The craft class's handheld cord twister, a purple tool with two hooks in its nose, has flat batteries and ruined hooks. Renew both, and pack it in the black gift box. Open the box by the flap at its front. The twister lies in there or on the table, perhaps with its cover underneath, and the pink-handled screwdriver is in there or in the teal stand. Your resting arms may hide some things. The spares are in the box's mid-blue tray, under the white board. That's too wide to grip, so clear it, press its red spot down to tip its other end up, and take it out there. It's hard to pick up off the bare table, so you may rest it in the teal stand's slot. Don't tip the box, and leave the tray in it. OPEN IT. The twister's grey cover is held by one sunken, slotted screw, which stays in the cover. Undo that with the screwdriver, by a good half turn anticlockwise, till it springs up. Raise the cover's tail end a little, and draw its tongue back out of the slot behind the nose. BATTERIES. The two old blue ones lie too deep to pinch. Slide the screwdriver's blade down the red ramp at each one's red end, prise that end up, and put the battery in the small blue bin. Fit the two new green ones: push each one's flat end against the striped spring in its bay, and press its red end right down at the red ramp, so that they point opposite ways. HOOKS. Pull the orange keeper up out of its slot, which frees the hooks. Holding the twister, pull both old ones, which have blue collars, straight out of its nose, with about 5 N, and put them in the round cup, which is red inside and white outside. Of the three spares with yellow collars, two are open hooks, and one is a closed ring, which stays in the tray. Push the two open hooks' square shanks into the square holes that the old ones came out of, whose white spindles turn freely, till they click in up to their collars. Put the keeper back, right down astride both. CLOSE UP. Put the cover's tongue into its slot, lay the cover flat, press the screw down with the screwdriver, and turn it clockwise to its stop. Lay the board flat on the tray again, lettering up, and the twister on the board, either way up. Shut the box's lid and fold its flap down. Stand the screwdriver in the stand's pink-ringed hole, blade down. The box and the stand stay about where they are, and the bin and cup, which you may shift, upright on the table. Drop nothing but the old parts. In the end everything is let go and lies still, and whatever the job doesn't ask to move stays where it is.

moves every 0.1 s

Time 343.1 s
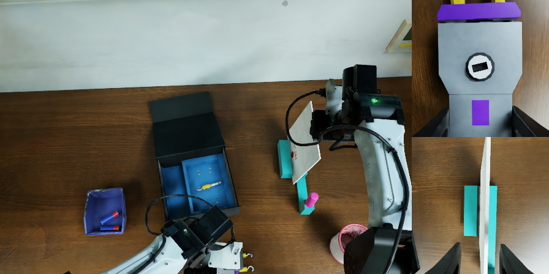C562 R566685354488593535599513501030 L499726282518598500500500400044

L501502500
hold
hold
L501501500500499501514
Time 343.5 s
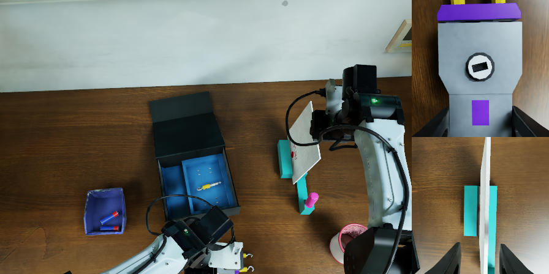C562 R566685354488593535599513501030 L499726282517599500501500400045

hold
L502499501
L504492502501499497491
L504492502501500497490
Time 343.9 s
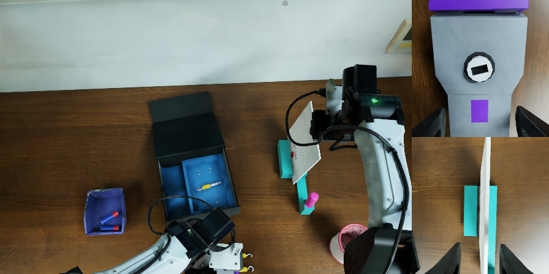C562 R566685354488593535599513501030 L498728282513599500501500400050

L504492502501500497495
L504492501501500497500
L504492501501500497500
L503493501
